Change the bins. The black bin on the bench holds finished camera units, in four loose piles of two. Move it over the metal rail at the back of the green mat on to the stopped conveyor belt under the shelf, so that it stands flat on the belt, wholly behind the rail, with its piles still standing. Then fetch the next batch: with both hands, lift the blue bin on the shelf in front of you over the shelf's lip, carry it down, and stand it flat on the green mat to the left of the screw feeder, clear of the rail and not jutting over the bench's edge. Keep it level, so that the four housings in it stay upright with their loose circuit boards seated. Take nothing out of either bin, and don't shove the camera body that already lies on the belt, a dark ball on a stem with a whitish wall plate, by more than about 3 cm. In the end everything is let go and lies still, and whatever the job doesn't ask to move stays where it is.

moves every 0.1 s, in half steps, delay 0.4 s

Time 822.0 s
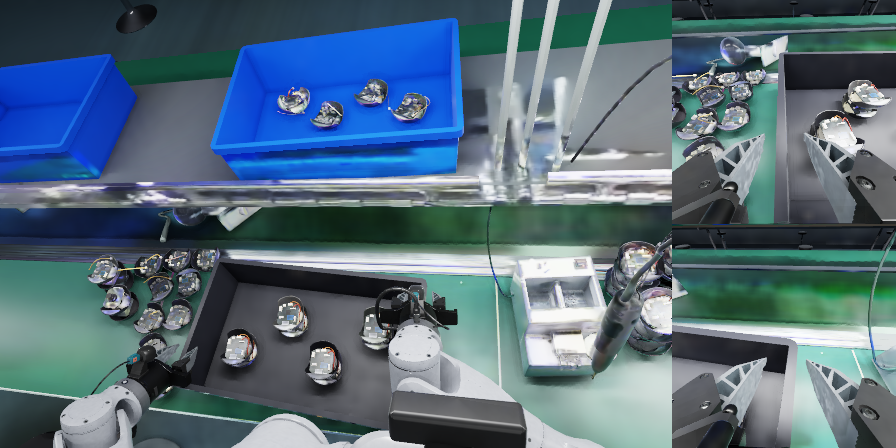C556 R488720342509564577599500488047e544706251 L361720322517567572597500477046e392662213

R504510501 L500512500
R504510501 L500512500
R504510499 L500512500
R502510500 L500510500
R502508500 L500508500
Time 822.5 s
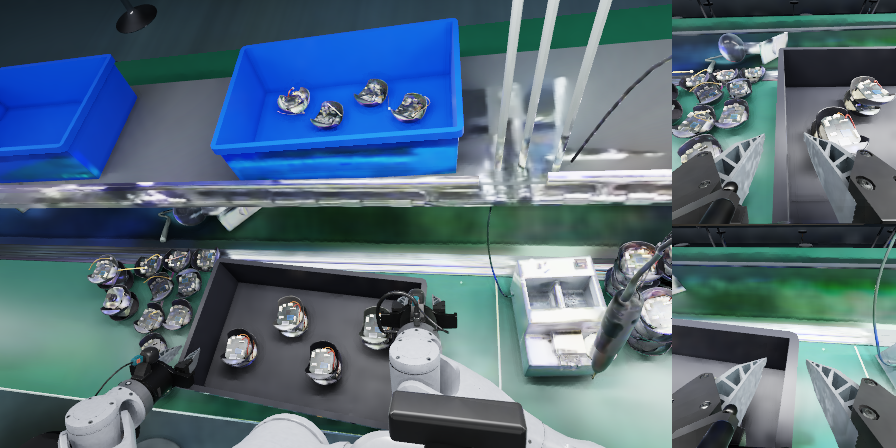C556 R488723341509564576599501488047e545706251 L361723322517567572597500477046e392663213

R504504499500500500460e496502491 L500504500500500500460
R504502501500500500460e496502491 L500502500500500500460
R502502500498500500468 L500502500500500500470
R500498500500500500487 L500502500500500500490
R500498500500500500495
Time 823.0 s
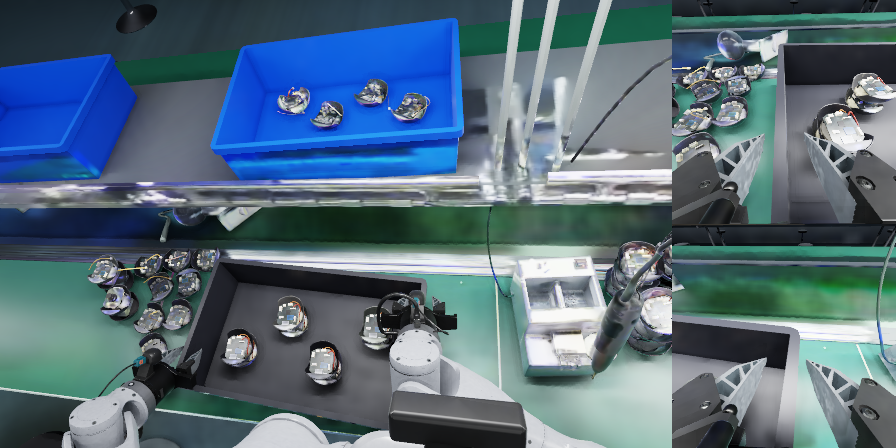C556 R488724341509564576599500488040e546706251 L361725322517567572597500477038e392664213

R500498500500500500495
R500498500500500500495
Re506498509 Le500500500
R500486500 L502490500
R500474500 L500478500
R498472502 L500476500
R497480505 L497482505
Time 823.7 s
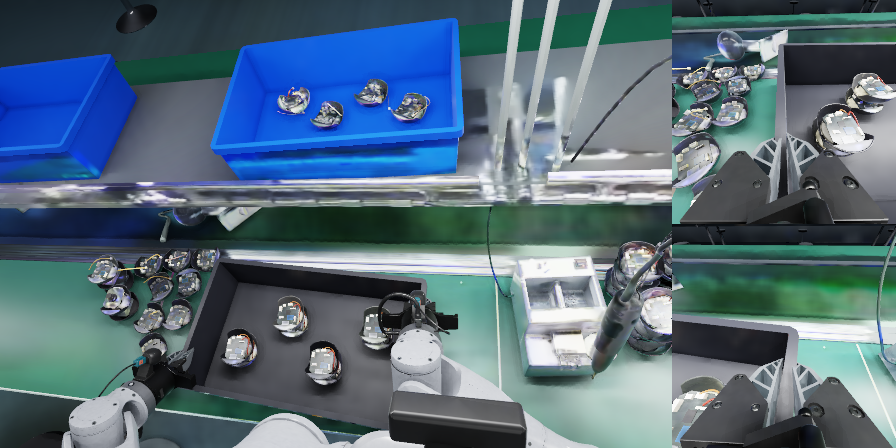C556 R488725341509564576599500488006e545706250 L361725322517567572597500477005e392664213

R497488505 L498492502
R497490505 L498494502
R497490505 L498494502
R497490505 L499492504
R497490505 L499492504
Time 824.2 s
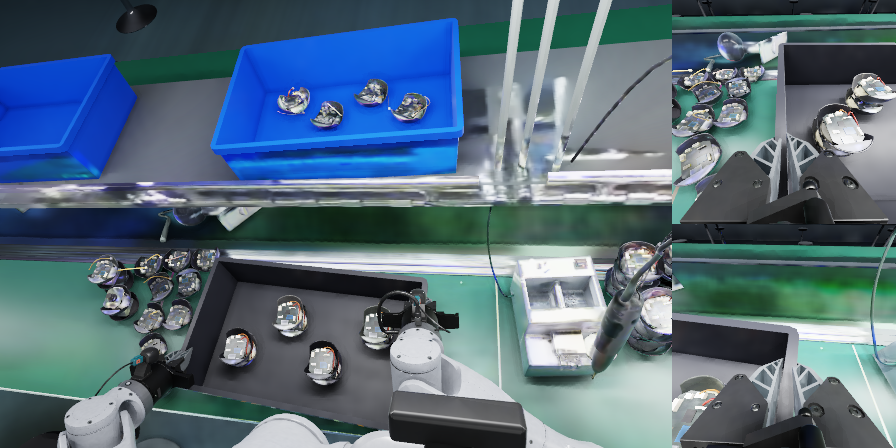C556 R489723341510565575599499488006e545706251 L361722322517567572597499477005e392663213

R498494502 L498496502
R498496500
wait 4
R506498509 L510498498500498502496
R516496517 L520496496500496502496
R520496520e491504484 L526496495500494500496
R522500520e487504474 L527498495
R523506514 L529500494500496498496
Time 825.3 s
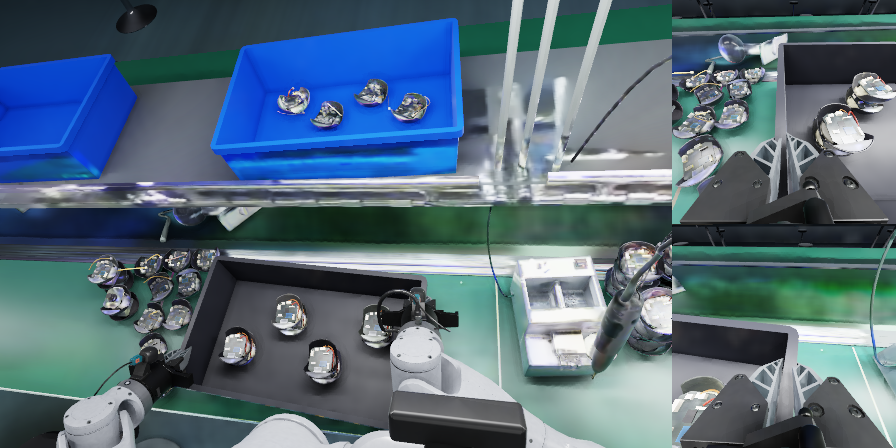C556 R489721341509564576599500488006e545706251 L361721322517567572597500478005e393663212

R525506513 L531502494500494498496
R527506515 L533502493
R528504517e502502487 L533502493500496498496
R528504517e499502486 L536502495500496498496
R527506515500500498497 L536502495500496498496
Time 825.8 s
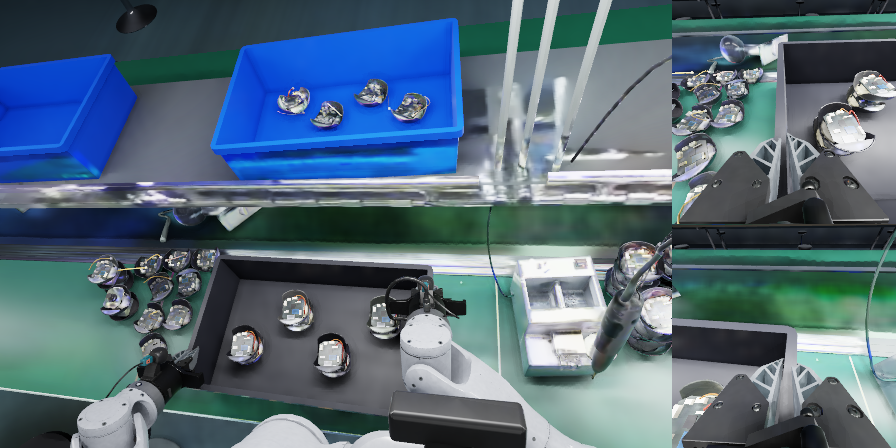C556 R493720346509564576599501488005e544706249 L367721321512567573598501482005e397664208

R525506513 L531502494500496498496
R527508511 L534504495
R529510511 L534506495500498498496
R531510510 L536506497
R526508507 L530506498500498498496
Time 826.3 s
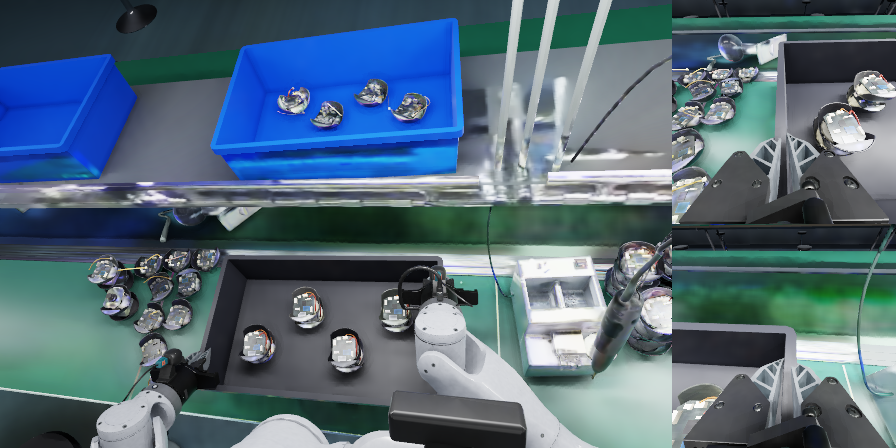C556 R499720351509564577599501488005e546706248 L374721320509567573599501487005e402665204

R521516504 L524514497
R517524503498498498497 L520522498
R512520500498498498532 L514514499502500498530
R508512498500500498532 L511504502502502498530
R506510499500500498523 L508504498500502498522
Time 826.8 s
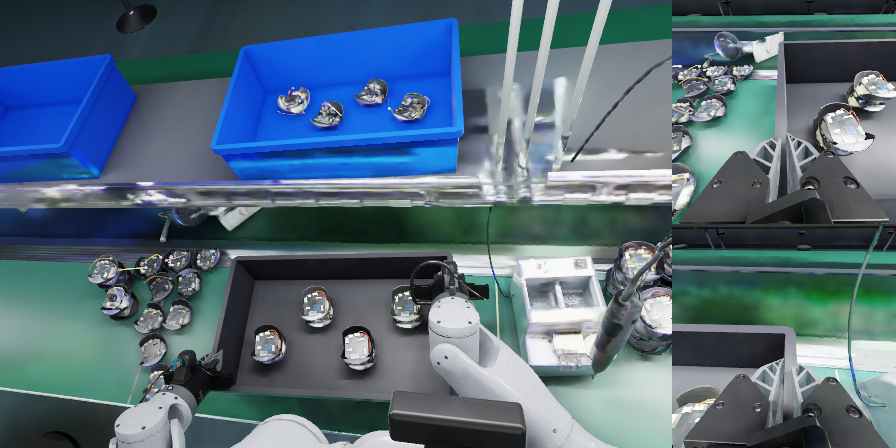C556 R504722353508564577599501489005e550706249 L380722319507568573599501490005e406666202

R507514496498500498505 L506506499
R509514496 L505506497
R509514496 L505506497
R505512497 L504506497
R503508485 L504502507
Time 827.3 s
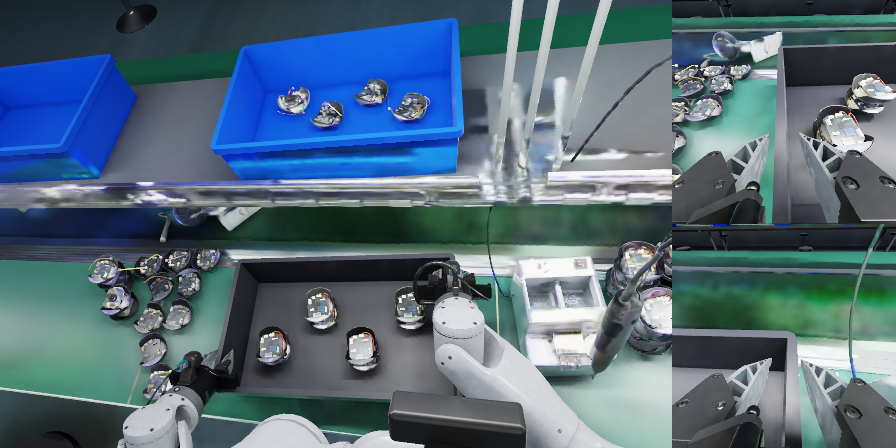C556 R505722354507563577599501490034e552705248 L381724319507567574599502489034e407667202

R499502476 L503498518
R496498470498498500500 L503496524
R496498468 L503496524502500500500
R498498468 L503496524
R498498470500498498500 L503496524
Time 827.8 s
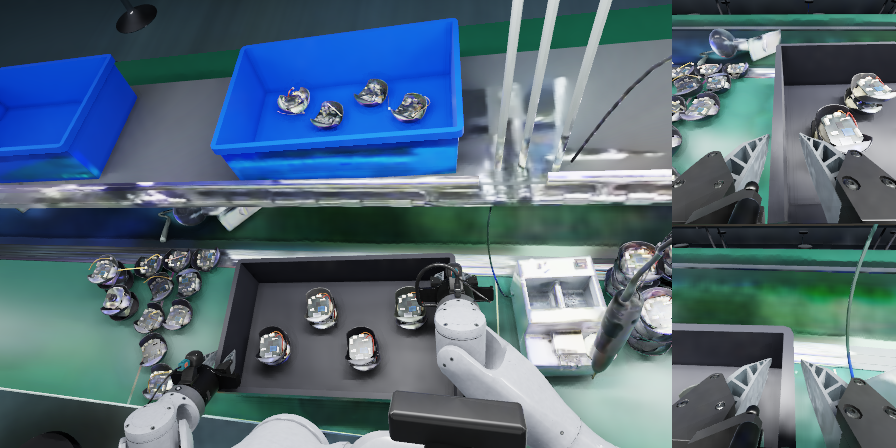C556 R506724352508564577599500490034e552705247 L382724320508567574599500489035e407667202

R499498474 L502496522502500500500
R497498476 L502496520
R498498478498498500500 L501498514
R498500480 L503498514
R500502482 L503500514502500500500
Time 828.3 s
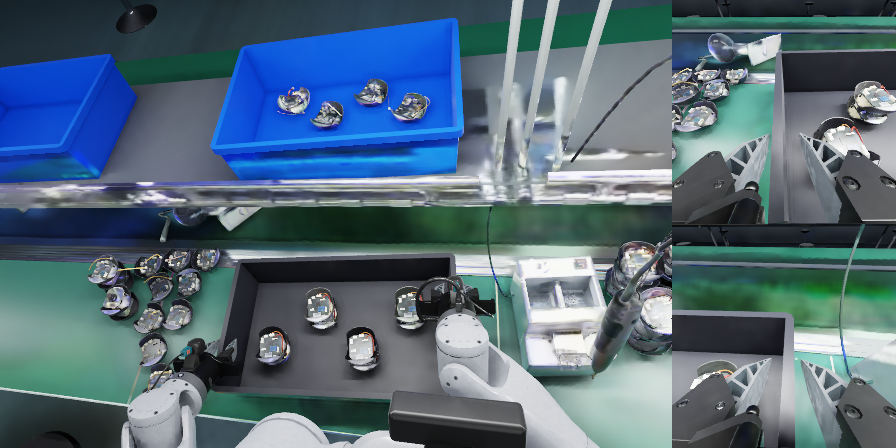C556 R505723345507564576600500491034e554706242 L383723326508567574599501489035e404670206

R499502484 L503500514
R499500486 L500502512
R499500486 L500500510
R500500492e505498493 L499500506e496500503
R500500492500498500500e502500491 L499500506
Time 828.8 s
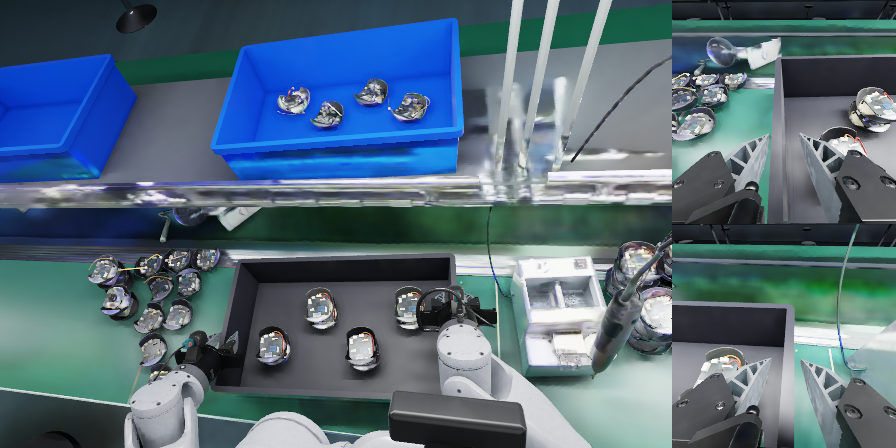C556 R505723340506565576600501492034e555705239 L383723329508566575599500489035e403672208

R501500494e508498500 Le500502502
R500500492 L501500504
Re510498508 Le500500500
R499498496 L501502504
Re510498508 Le500500500
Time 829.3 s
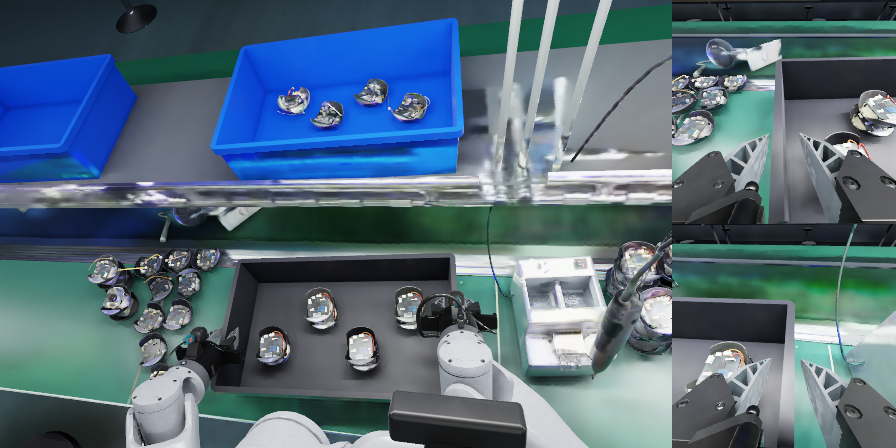C556 R504723338505565576600501493034e555705237 L383723331508565575599500489035e402672209

R499498496 L501502504
Re507498507 Le500502500
R501498496 L501500504
Re507498505 Le500500500
R501498496 L499500506
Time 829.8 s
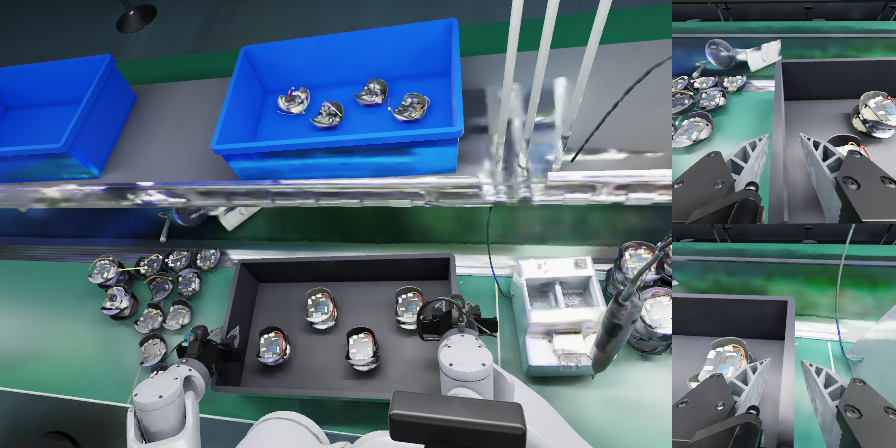C556 R504723337505565576600501493034e558705238 L383723332508565575599500489035e402673210

R499498496e507498505 L499500504e500500502
R499498494 L501500504502500500500
Re510496510 Le500500500
R499498496 L501502504
Re507498507 Le498502502
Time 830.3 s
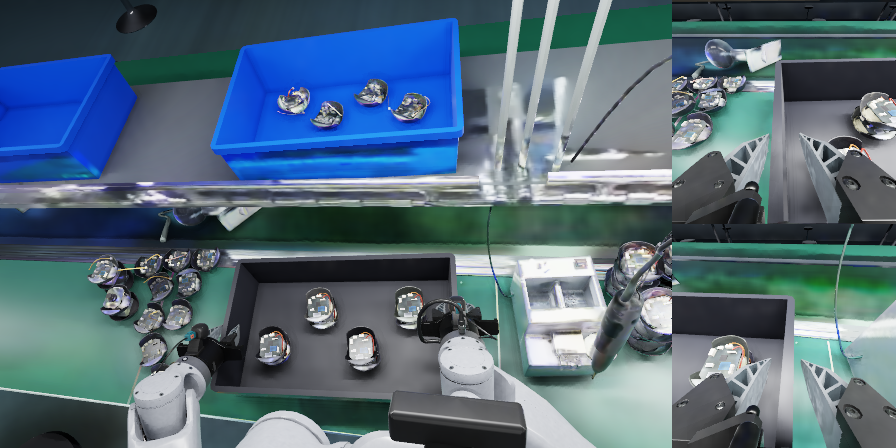C556 R504723335505565576600501493034e559704239 L384723333508565575599500489035e402673211

R499498496500498498500 L499500504
Re512496510 Le498502502
R501498496 L501502504
R502496500e509498504 L501502504e498502502
R501498496e506498499 L499500506
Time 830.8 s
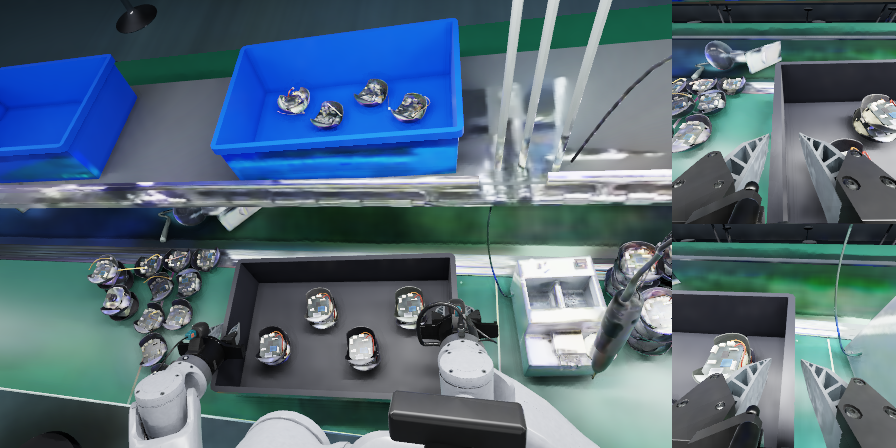C556 R504723334505565576600500493034e561704240 L384723334508565576599500489035e401674211

R499498494 L499500504
R499498496
hold
hold
hold
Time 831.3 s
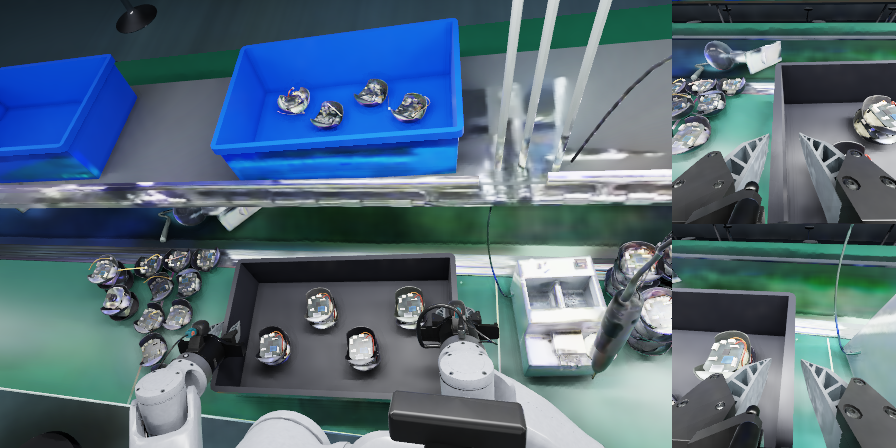C556 R504723333505565576600500494034e563703241 L384723335508565576599500489035e401674212

R500500500 L498500500502498500500
R498500502 L496500499
R498504502 L498506498
R498508502 L498508500
R496510503 L500510500
R498508502 L500506500
R500504500500498500466 L500504500500498500465
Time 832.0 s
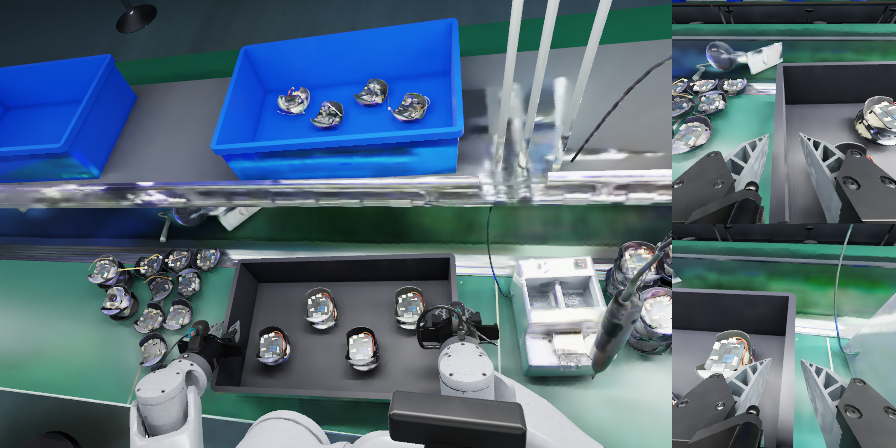C556 R504723333505565576600500494034e563703241 L383723335508564576599500490035e401674212

R500502502500498500466 L498502500500498500465
R500500502500500500480 L500500500500500500480
hold
hold
hold
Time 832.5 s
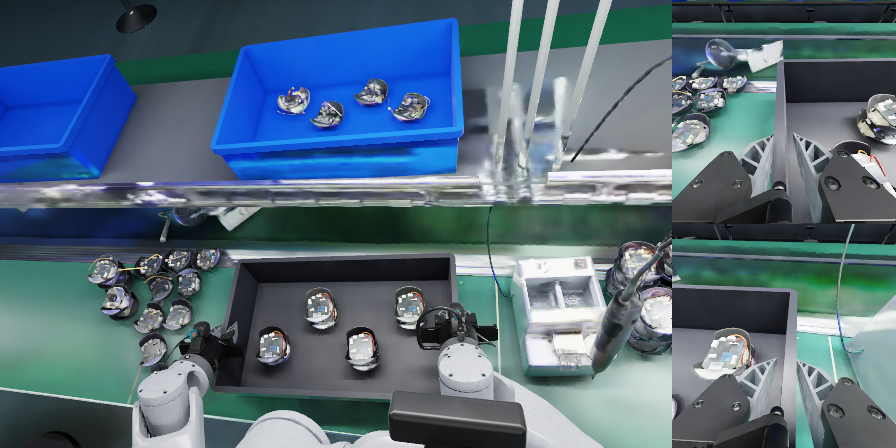C556 R504725333505565576600500494013e563703241 L383725335507564576600500490013e401675212

R500488502 L502486500
R500488502e499500504 L502486500e500498498
R496478501 L498478502
R494474501 L497476505
R495478503 L495480507
R495488503 L497488505
R495490503 L497490505
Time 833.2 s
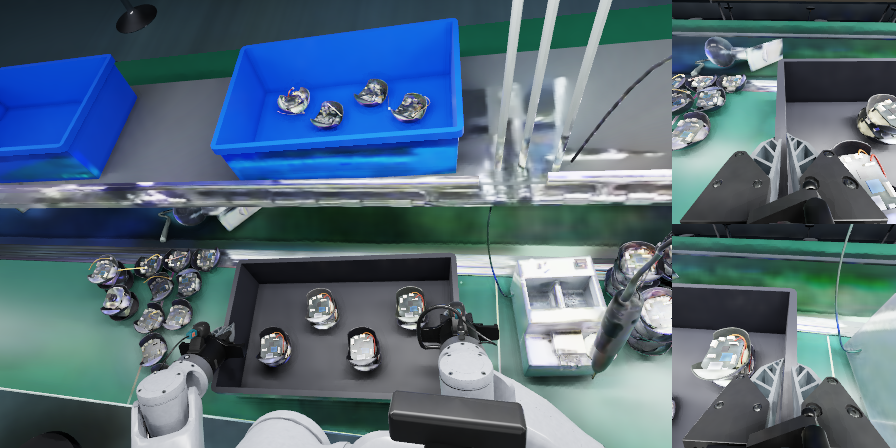C556 R504724333506566575600499494005e563703241 L383724334508565575600499490005e401674212

R494490501 L497492505
R496490501 L497492505
R496490501 L497492505
R496492501 L497492505
R496496501 L498496502
R498496500
hold
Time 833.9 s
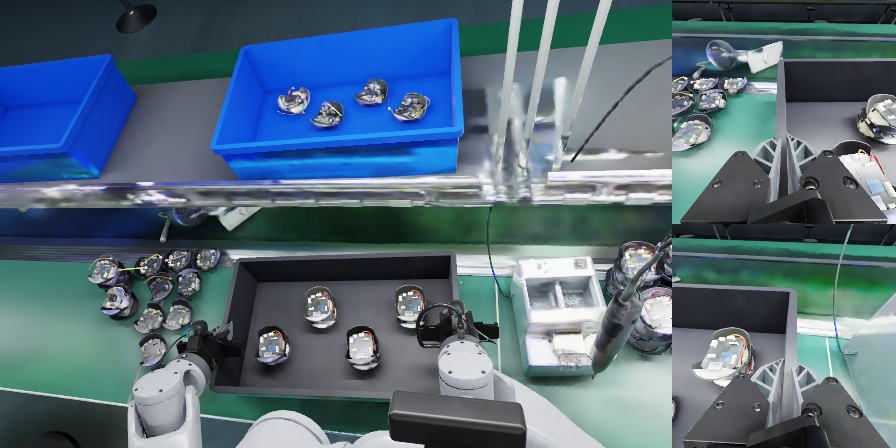C556 R504722333505566575600499494005e562703241 L383722334508565576600499490005e401674212

hold
hold
hold
R498498511 L500496512
R498494521 L498492523
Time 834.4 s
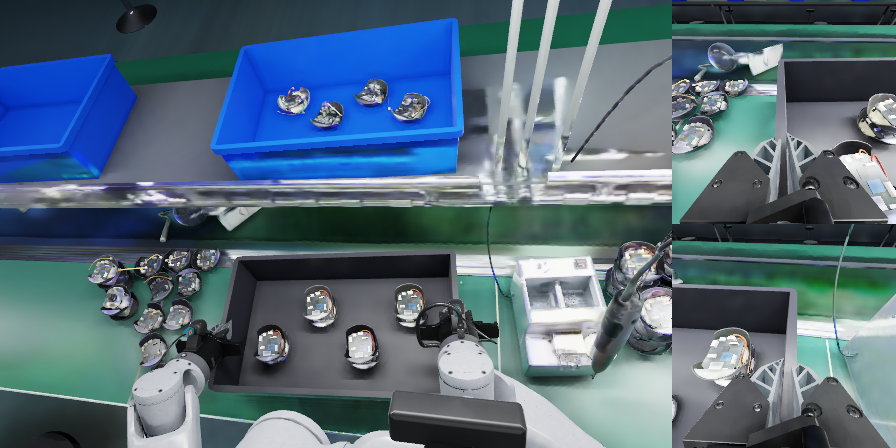C556 R504721333505565575600500494005e562703242 L383721335507564576600500490005e401674212

R497492527498500502497 L500490531502502500496
R499498527e469510496 L502496530
R503500528e468510492 L504500530
R505506524 L506502529
R503506526 L504502530
R503504528500502500496 L504502532
R503504528 L506502531
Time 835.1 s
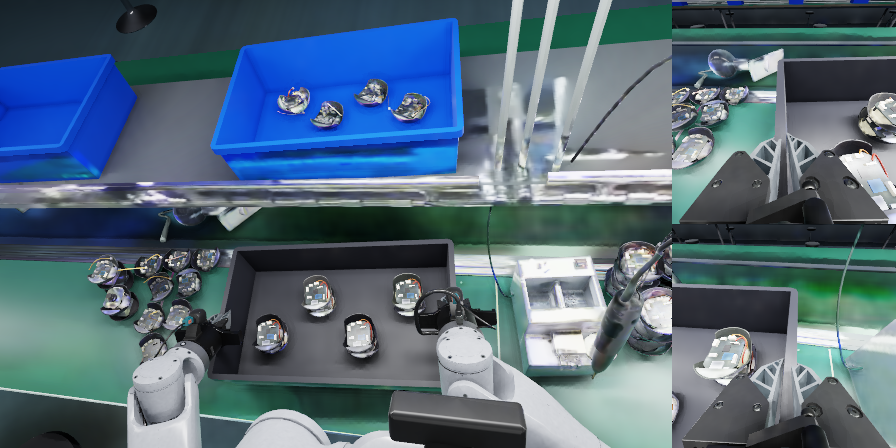C556 R503719339504565576600500495005e559704244 L383720341507564577599501490005e399676216

R505502527 L506500529
R503502528e482502514 L504500530e481498526
R503502528500502500496e482502514 L504502530e481496526
R503504526 L504502530
R503504528 L504502530500502498496
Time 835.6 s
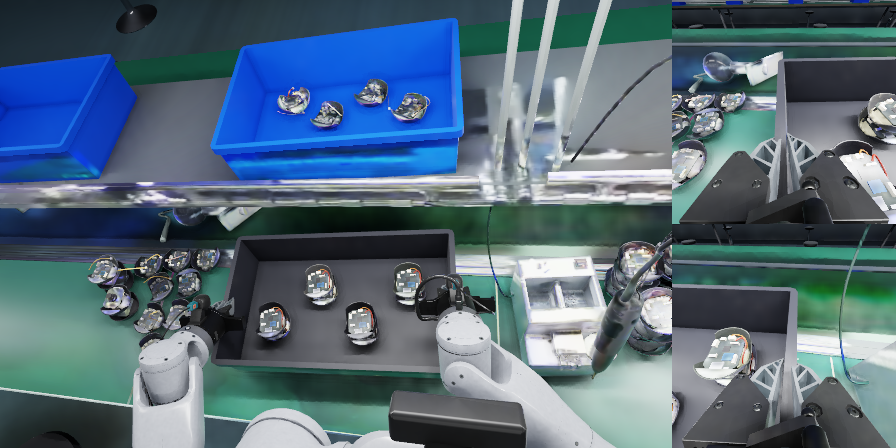C556 R504720345504565575600501493005e556705246 L384720348507564577599501490005e396678223

R504502530498502500497 L504500530
R506502529 L506502529
R506502529 L506500531
R505502527 L506500531
R505502527 L506500529e483492528
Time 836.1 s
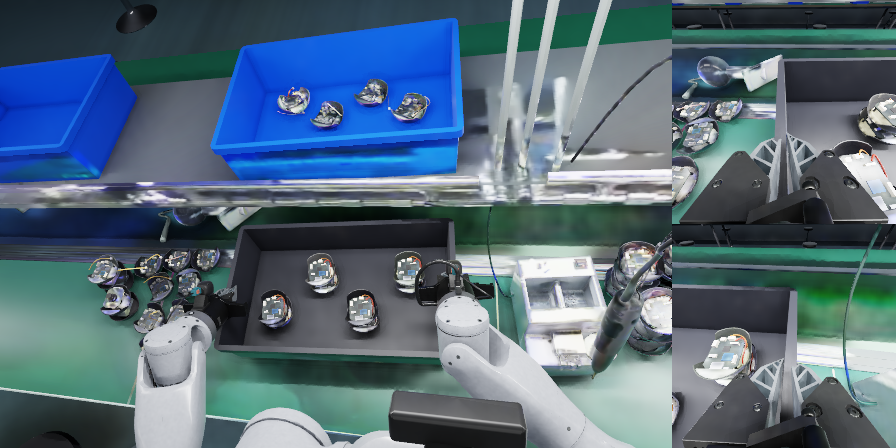C556 R505720352505565575600501493005e554705250 L385720355508564577599500489005e392678229

R505502527500502498497 L506500529e483490528
R503502528 L504502530
R504502530e506490531 L504502530
R504502530500502500497e509490533 L504500530
R506502529 L506500531
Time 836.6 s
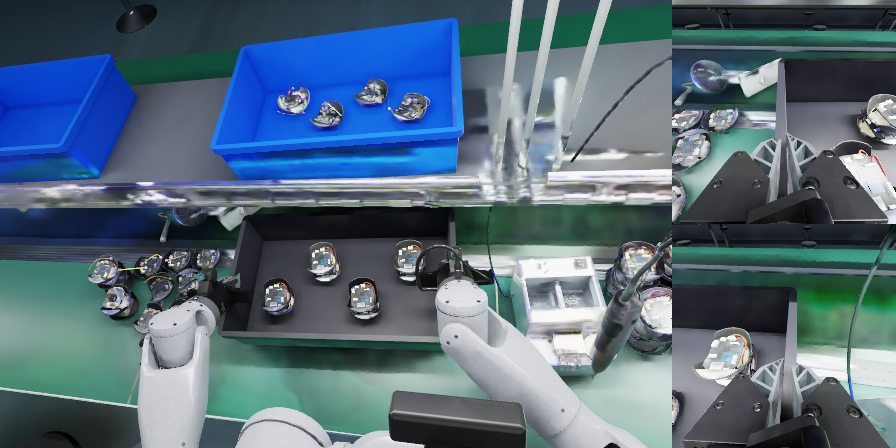C556 R507720359506566575600501492005e552704255 L386720363509564577599500489005e390679236

R506502529 L506500531
R504502530 L506500529e486488531
R503500528500502502497 L504498530500502500496e485486529
R501502516 L502500518
R501502516e506490519 L503502516
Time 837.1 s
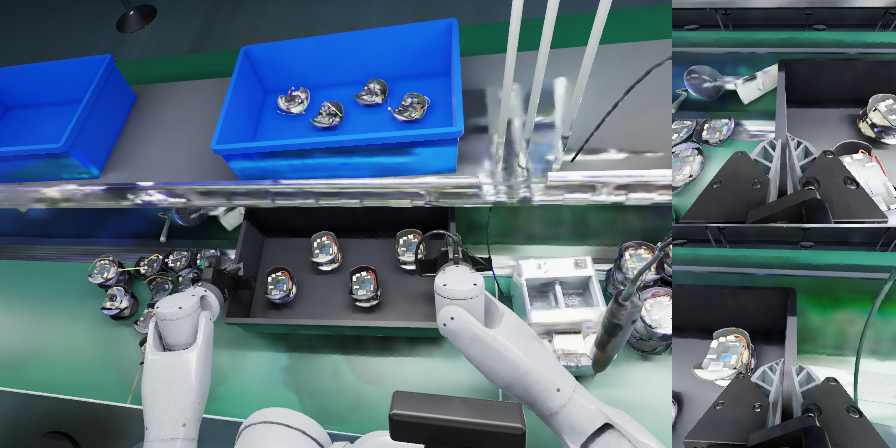C556 R508720366507566575600500491005e553702261 L387720370509564577599500489005e388679243

R504502520e507488525 L503504518
R506502521500502498497 L506502521
R504502520 L506502519
R503502518 L503502518e491488518
R503502516 L503500516e489486518
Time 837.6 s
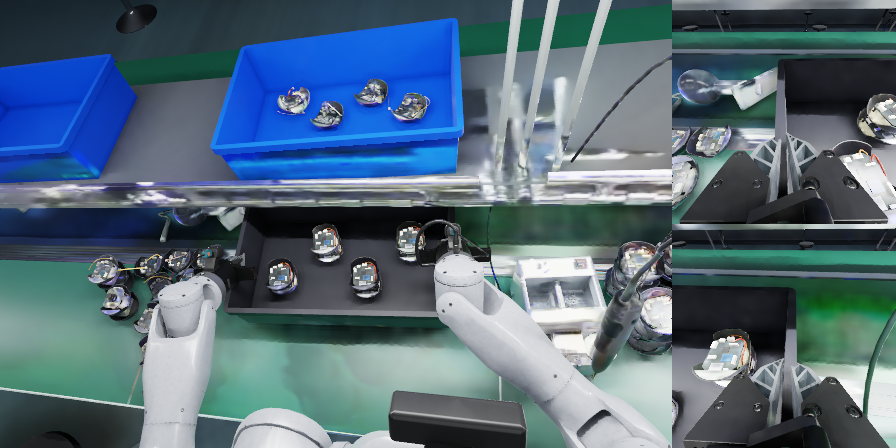C556 R508720372507566575600501490005e553701265 L388720376509564577599500488005e386677248

R501502514 L503500514
R503502514 L503500514
R503502514e507490517 L502500512
R502502512e507490517 L502500512
R504502511 L504502509
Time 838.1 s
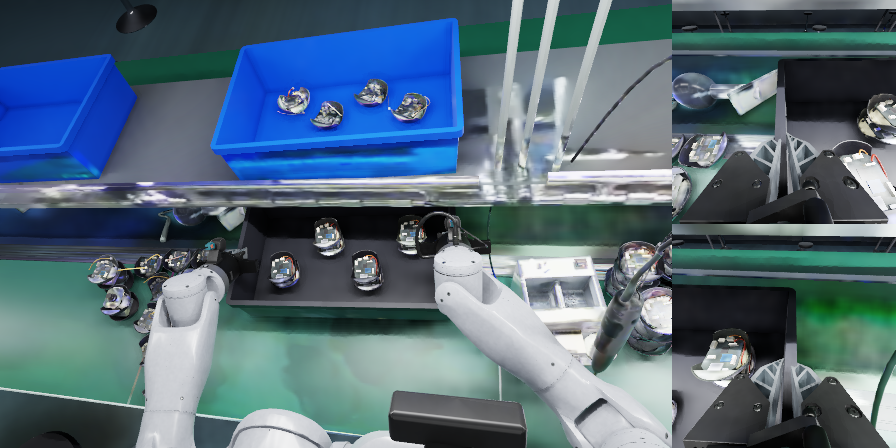C556 R509721376508566575599500490005e553699269 L388721380509564577599500488005e385676253

R504502509 L504502509
R504502509500502500497 L504502509
R502502508 L504500507
R501504506 L503502505
R501506506 L503506504e493490505
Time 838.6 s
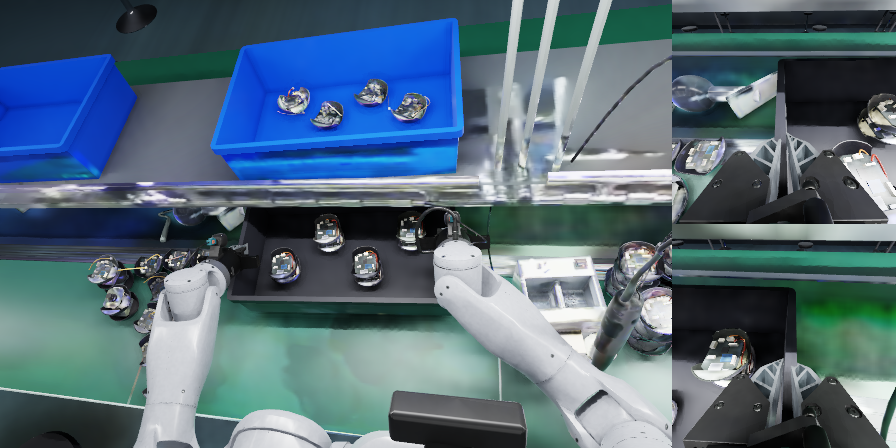C556 R509721378508566575599500490005e554698271 L389721382509564577599500488005e385676255

R501508506 L503508504e493490507
R501510504 L501510504
R501510504 L501510504
R501508506 L501508506
R501506504 L503504504
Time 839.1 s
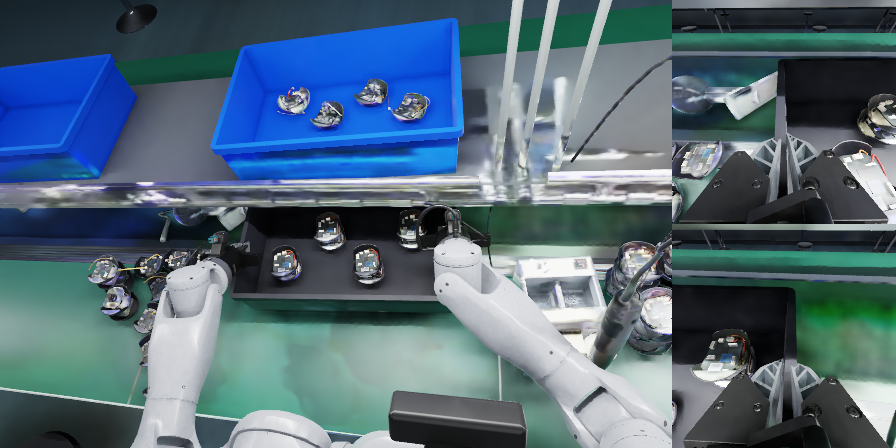C556 R510721380508566575599500489005e554697272 L389721384509564577599500488005e384675257

R500502502500502500527 L502502502500500498526
R500502502500502500527 L502500500500500498526
R504504501498502500519e505496507 L502504498498500498518
R508510500e509496504 L501510496
R514510499 L503510495
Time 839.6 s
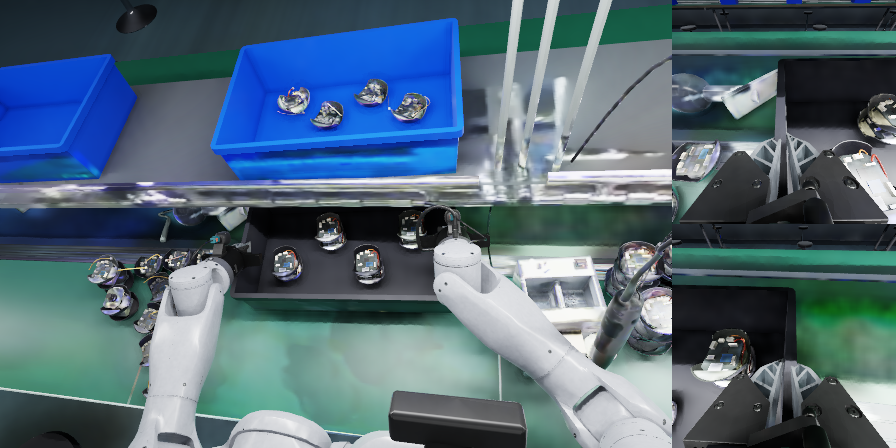C556 R510723380508566575599500489008e554697273 L389723385509563577599501488008e384675258

R510510498 L501508496
R506508499 L499506496
R504506499 L500504498
hold
hold
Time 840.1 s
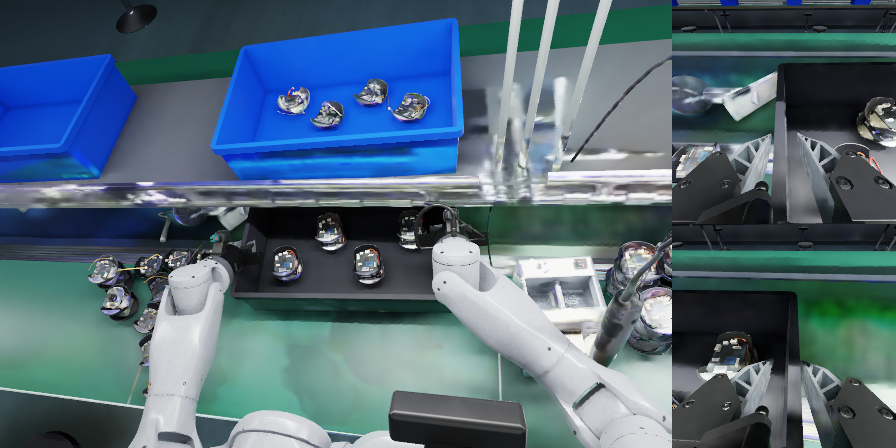C556 R509722381508566575599501489029e554697274 L389722385509563577599500488030e384675258

hold
hold
R500496490 L498496492
R500490478502502500500 L497490486502502502500
R496490470 L498486482
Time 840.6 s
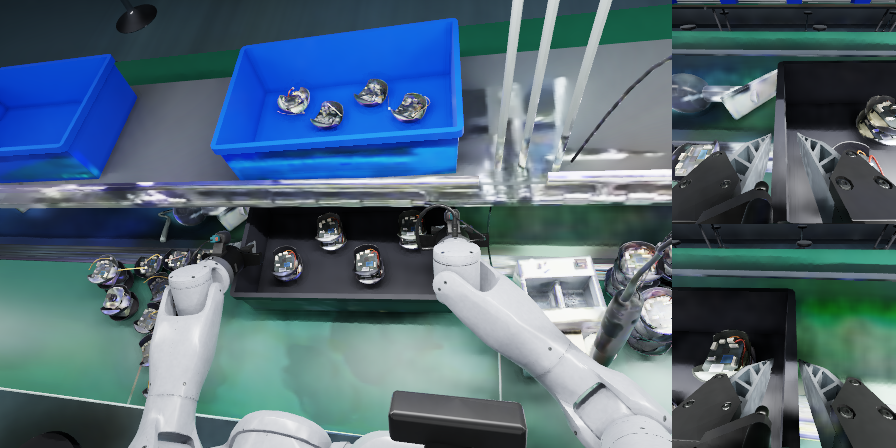C556 R510723381508566575599501488029e554697273 L389723385509564576599500488030e384675258

R494492471 L498488482
R496492470502500500500 L500488482502500500500
R496492470504498499500 L500490480504500499500
R496494468 L500492480506500499500
R498494470502500500500 L498492480
R496494470504500499500 L498492480506500499500
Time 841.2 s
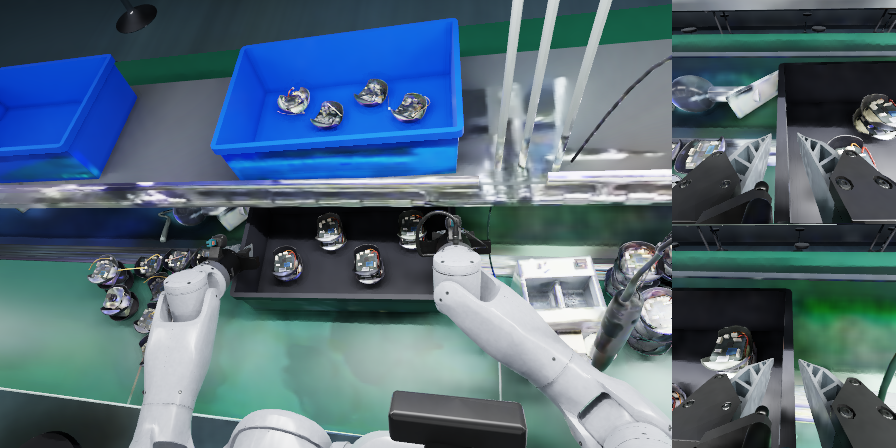C556 R510721375510565575599500487029e555698270 L388721381509563577599501488030e383674254

R494494471506500499500 L498490480510502500500
R494496469506500499500 L500494478510500500500
R494496469506500499500e499512465 L498494478508500498500
R496496468508500498500e500512461 L498496478508500498500
R491500467508498500500 L498498478510500500500
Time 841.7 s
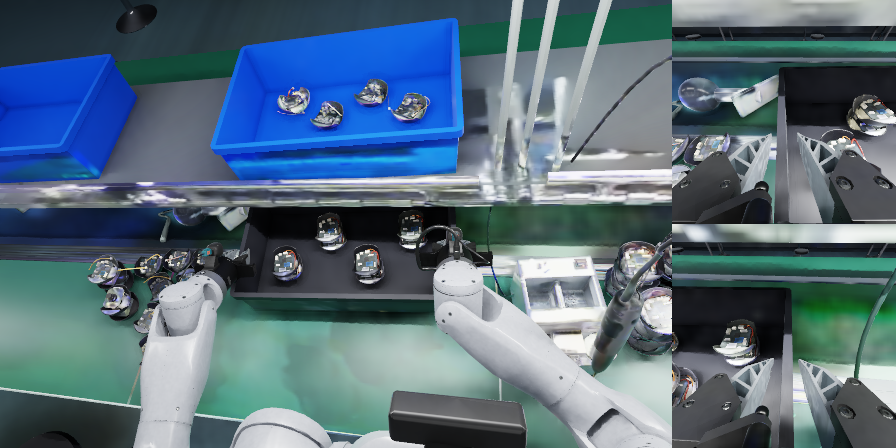C556 R509719368510562578599500487029e557700265 L388718377510559580599500488030e384675247

R491500467510498500500 L499500476510500500500
R496500468510498500500 L497500476510500498500
R494500469510498500500 L498498478510500498500
R496500468512500498500e507506462 L498500478510500498500
R493502467514498497500e506506460 L500500478510500500500
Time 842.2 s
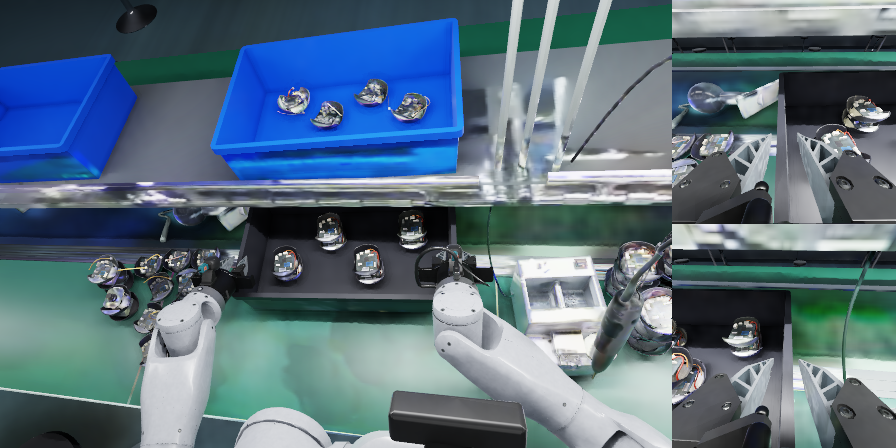C556 R508717361511556582599500487029e558702258 L387717372510552585599500488030e387676240

R491506465512498500500 L497500476510500500500
R493506467510498498500 L500500478508500498500
R494504471510498498500 L496502480
R495502476508500500500 L499502486504500499500
R497508482 L500502490
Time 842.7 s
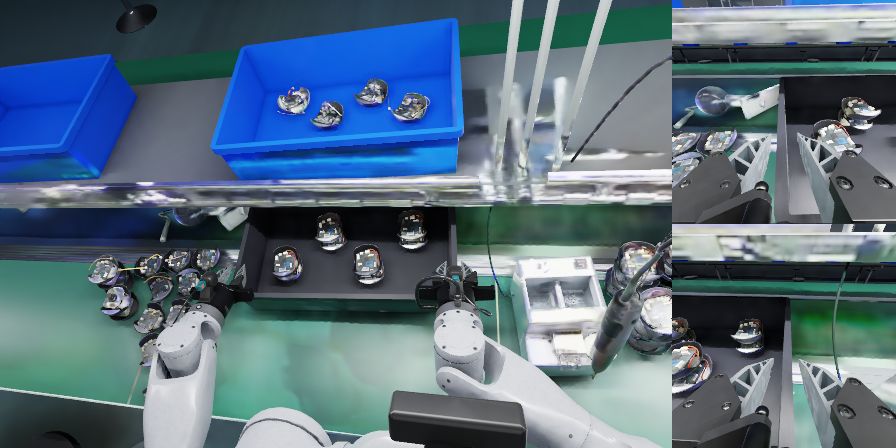C556 R507716354512546588599500487029e561703250 L387717366511543589599500487030e390677232

R497510486 L500508490
R498510492 L499510494
R499512496e495504485 L499510496
R500512498e493504485 L500512498
R499518496 L500512500
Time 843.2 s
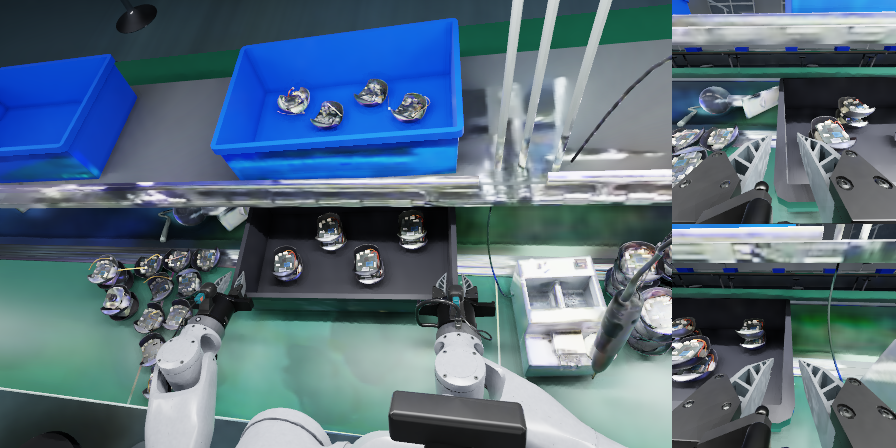C556 R506718349512540591599500487029e563703246 L386718363511540591599500488030e392678228

R499518496 L500512500
R500516498 L500510500
R498512498498498498471 L500506500500500502470
R498510498498498498471 L500504498500500502470
R504508497498500498483 L498502498500500500484
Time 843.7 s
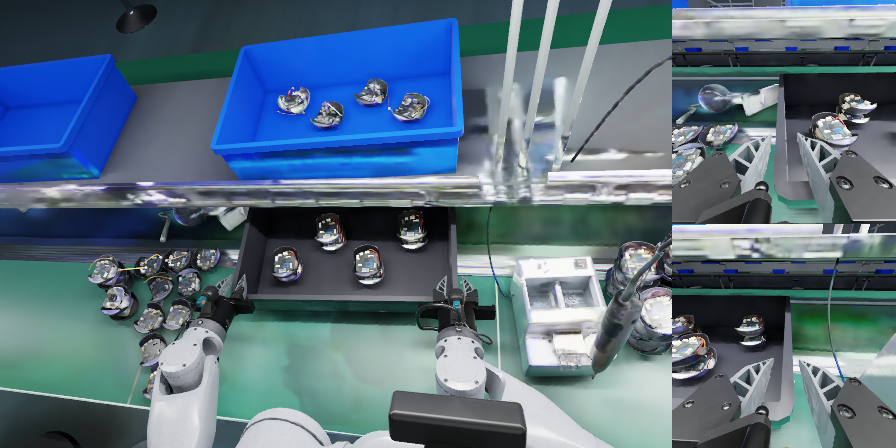C556 R506719348512539591599501487029e563703244 L386720362511540591599500488030e392678228

R504508497
R502508498
R502508498
R502508498
R502500498 L502494498
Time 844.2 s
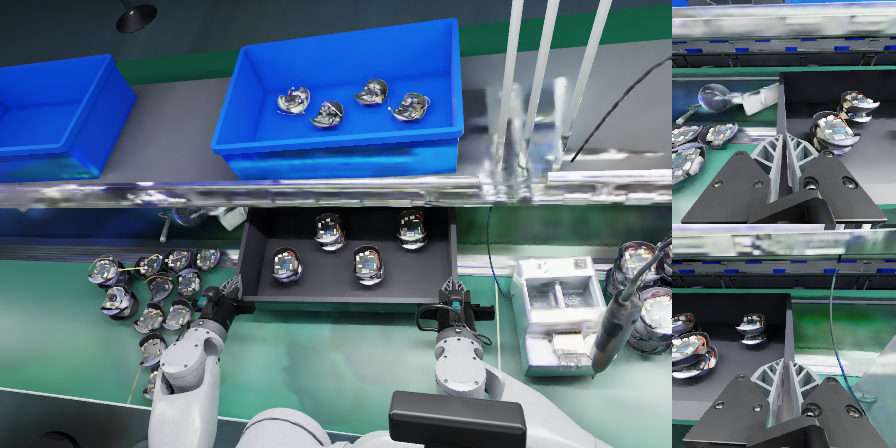C556 R506720348511539591599501488005e563703244 L386721362511539591599501488004e392678228

R502490498 L502484498
R502480500 L500474502
R500470502 L501462506
R501464504 L502456510
R501470506 L500462512507500503497
R501480506 L500474510
R499486506e491504496 L500480508
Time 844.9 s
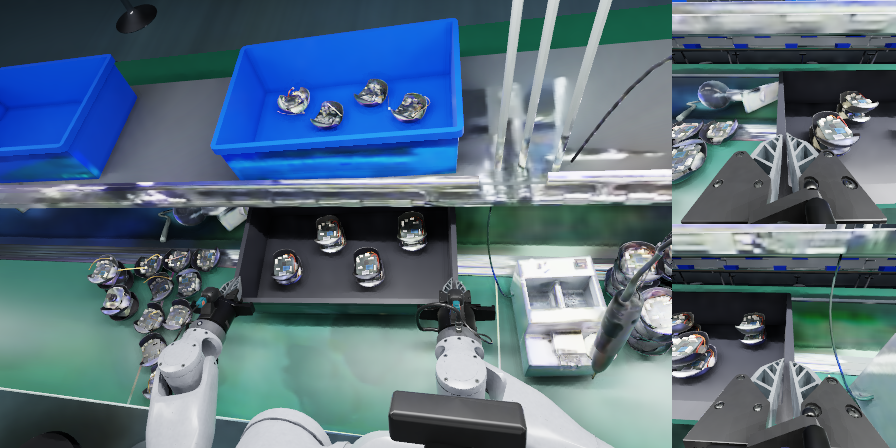C556 R506719347511541590599500488005e563703244 L386720361511542590599499488004e392677228

R499484506e491504496 L500478508
R500488502 L500480508
R500494502 L501486506
L501490504
L501492504
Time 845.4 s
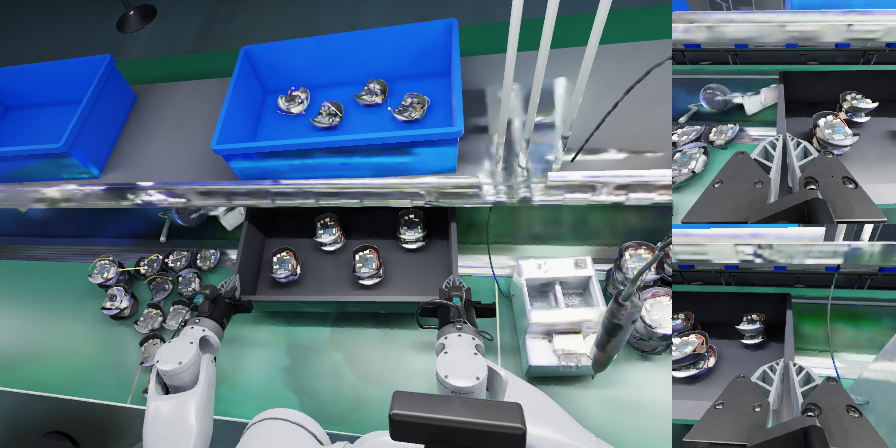C556 R506716348511541591599500488005e563703244 L386717361511542590599500488004e392677227

L500496502
hold
hold
hold
R501500504 L502498508
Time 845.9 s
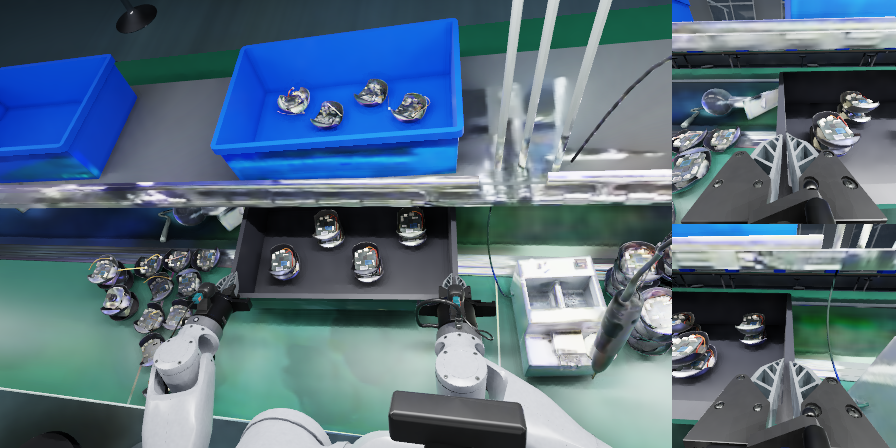C556 R506715348511540591599500488005e562703244 L386716362511540591599501488004e392677228

R502500508500502498497 L503496516500500498497
R503502516 L503500524
R503502524 L503504526
R503500526 L503504528500502498497
R503500526 L502504528
R501500526502502500497 L502504530
R501500526 L500502529
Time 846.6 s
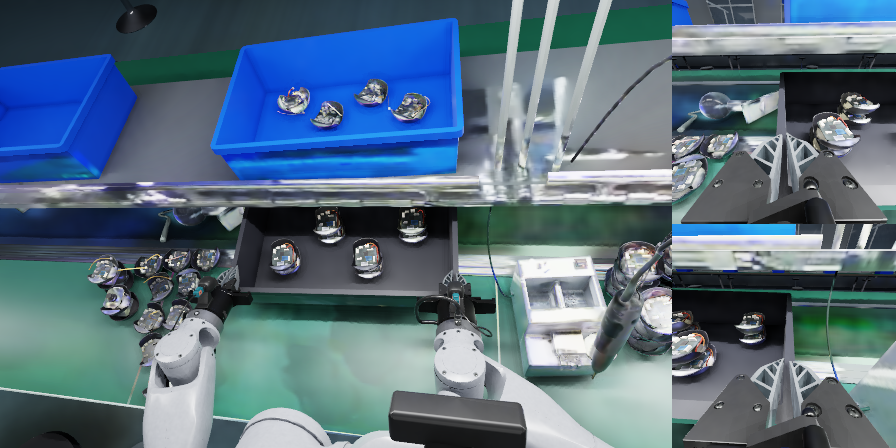C556 R507715350512540591599500487005e561704245 L387714366511540591599500487004e391677230

R501500526 L502504528
R503498528 L503506528
R503498526 L503506528498502500497
R503498526 L502506528
R502498528 L502506528
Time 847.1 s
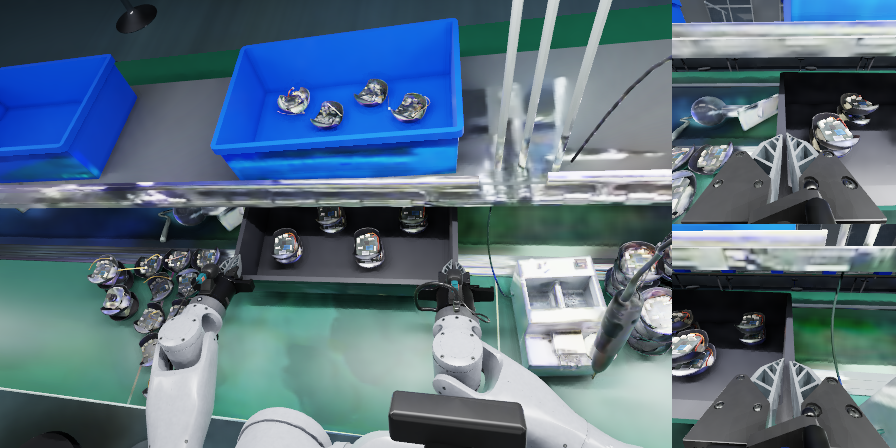C556 R507715356513539591599500486005e559704248 L388714373513539591599500486004e389679237

R502500528500500500497 L500504529
R499498527 L500504529
R499498527 L500504529
R499498527500502500497 L500504529500500498497
R500498529 L498504529
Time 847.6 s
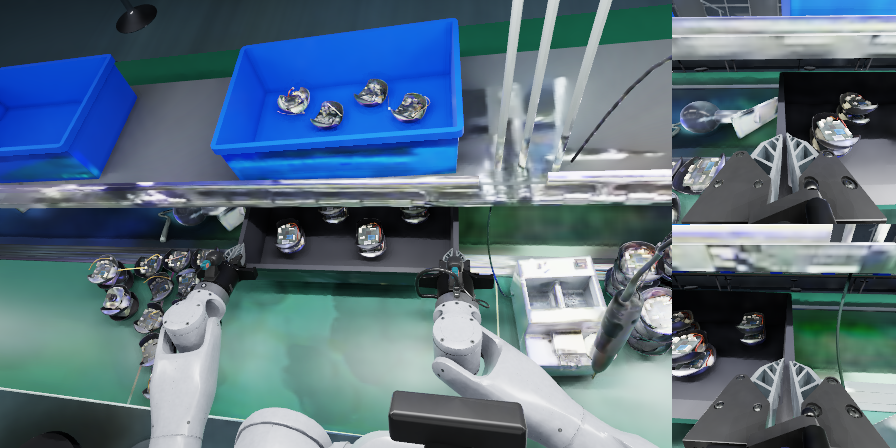C556 R509715363514539591599500485005e558703253 L389714380514539591599500485004e388679244

R500498529 L500502531
R502498528 L502500530
R502498528 L500502531
R500500529 L500502531500500500497
R498498529502500500497 L498502529
